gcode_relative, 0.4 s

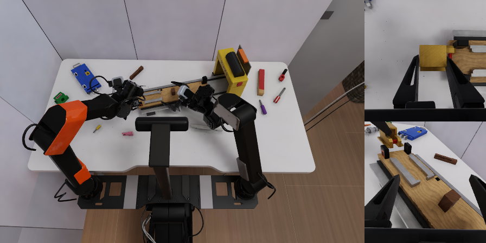R 375 4 99, 47 88 -9, 87 -44 23, 97. L 340 181 100, 68 14 -72, 25 -97 5, 35. Camera -178 -37 896, 46 -2 -89, -1 -100 2

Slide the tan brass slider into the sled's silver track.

T2 G91 G1 X3.1 Y-12.2 Z-0.7 A0.0 B0.0 C0.0 S0.0
